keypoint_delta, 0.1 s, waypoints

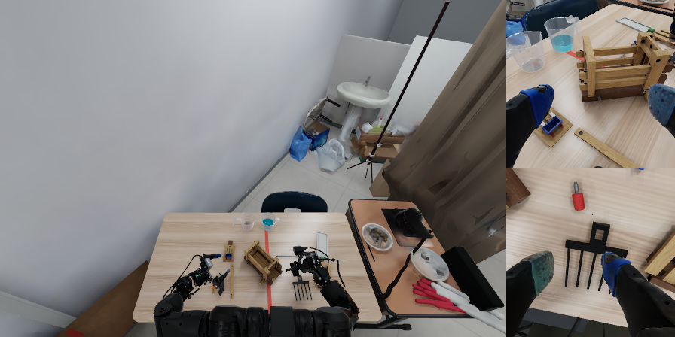R 237 1139 392, -9 99 7, 97 7 21, 39. L -131 1034 396, 79 20 57, 58 1 -81, 79. Camera 1221, 0 71 71, 100 -1 0

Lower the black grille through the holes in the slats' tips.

R502523523516504462528496448 L500501500503499496498499503
